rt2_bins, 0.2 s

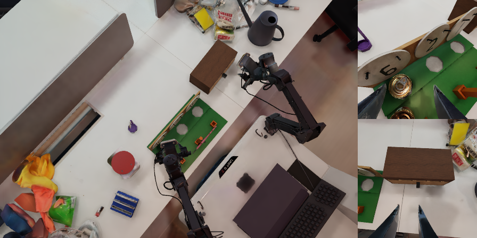R 281 -351 222, 64 7 -76, 11 -99 0, 28. L 316 116 110, 60 -49 -63, -59 -80 7, 71. Camera 152 249 1498, 16 -18 -97, -76 -65 0

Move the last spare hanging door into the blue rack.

0 128 128 128 128 128 128 172 130 109 151 120 132 103 83
